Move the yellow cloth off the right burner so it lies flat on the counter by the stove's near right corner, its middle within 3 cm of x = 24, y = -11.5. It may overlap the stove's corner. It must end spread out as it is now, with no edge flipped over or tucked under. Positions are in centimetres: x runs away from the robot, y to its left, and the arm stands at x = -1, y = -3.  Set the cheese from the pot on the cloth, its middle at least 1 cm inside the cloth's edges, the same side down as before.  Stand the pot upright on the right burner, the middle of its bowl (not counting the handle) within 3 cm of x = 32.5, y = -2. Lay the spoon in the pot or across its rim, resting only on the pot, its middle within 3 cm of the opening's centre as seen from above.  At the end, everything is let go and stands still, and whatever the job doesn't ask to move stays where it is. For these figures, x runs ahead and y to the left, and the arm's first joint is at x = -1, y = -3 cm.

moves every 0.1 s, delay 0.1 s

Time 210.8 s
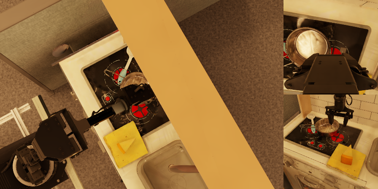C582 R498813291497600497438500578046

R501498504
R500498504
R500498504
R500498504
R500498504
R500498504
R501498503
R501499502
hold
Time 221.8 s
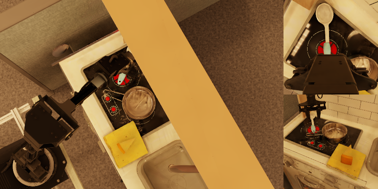C582 R483812312500600498409501541030

R498506505
R497506505499499500500
R498507506
R497506507
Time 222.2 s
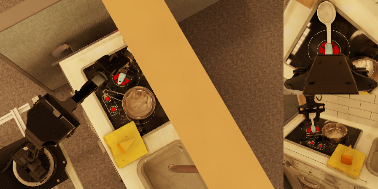C582 R482814312499600497409500541030

R498504505
R499501504
R500499503
R499499503
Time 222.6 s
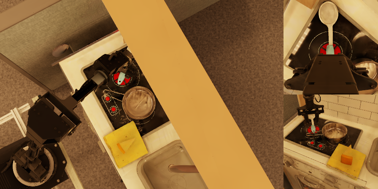C582 R481816313499600497409500541030

R499499503
R500499503
R500499503
R500499503
R500499503
R499499503
R500499503
R500499502
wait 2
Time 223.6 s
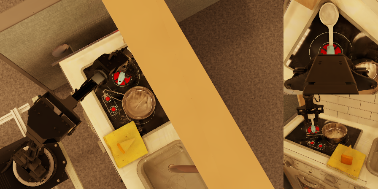C582 R481816314499600497409500541030

hold
R500507501501500500509
R499513501501500500509
R499515500499499501505
R498511499
R498510499
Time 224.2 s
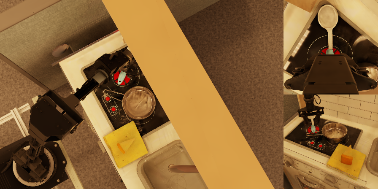C582 R482819314500600498409501541038

R499508500
R498510499
R497510499
R497510498
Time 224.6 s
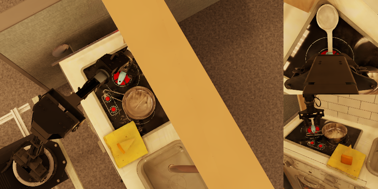C582 R482822315500600498409501541038

R497508498
R497506498
R498503499
R498502499
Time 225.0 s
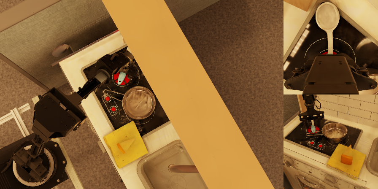C582 R482823315500600498409501541038

R498502499
R498502499
R498502499
R498501499
R498501499
R498501499
R498501499
R498501499
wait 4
R500500500500500500462
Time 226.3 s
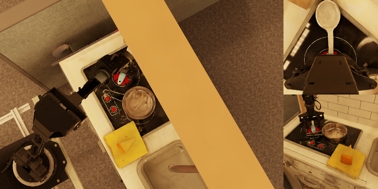C582 R482824314500600497409501541038

R501500500500500500462
R501500500500500500476
R500499501501500500483
R500499501501500500483
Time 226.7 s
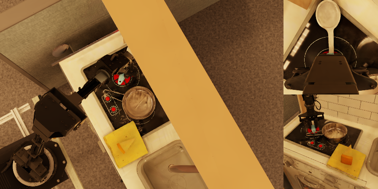C582 R482824314500600497409501541018

R501499501500500500483
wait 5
R500487500
R500474499
R501463496
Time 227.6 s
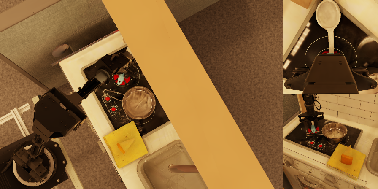C582 R481823314498600496409500541018

R504453497
R509465484502500497490
R514482472
R514490466
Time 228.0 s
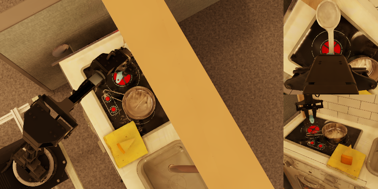C582 R481810312499600497408500538018

R516495461
R516496461
R516497461
R512497473
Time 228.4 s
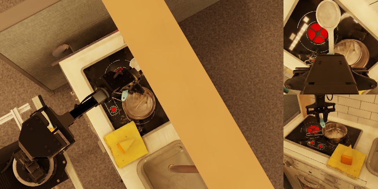C582 R486809298498600497407499538018

R511501477
R510506478
R509507476
R508505479
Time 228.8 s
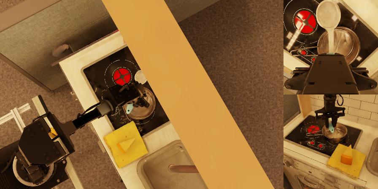C582 R489810290498600497408500538018

R506503485
R504505492
R502507496
R501508497
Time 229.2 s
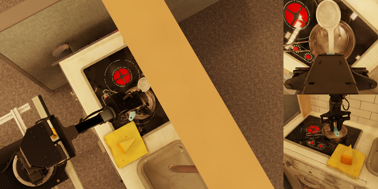C582 R491812286499600498408500539018

R501507497
R501508496
R501509496
R502507497
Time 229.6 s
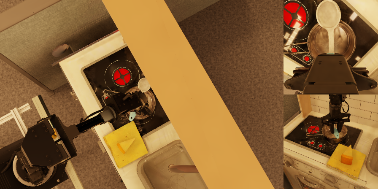C582 R491814286500600498408501539018

R501504497
R501502497
R501501497
R501501497
R501501497
R501500497
R501500497
R501501497
R502500497
R502500497
R501500497
R501500498
R501500498
R501500497500501500514
R502500498500501500514
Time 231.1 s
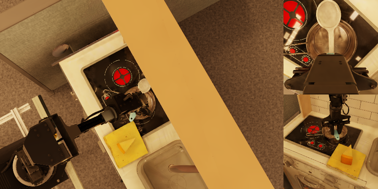C582 R491816286500600498408501539018

R501500498500501500512
R501501497
R502500497
R501500498
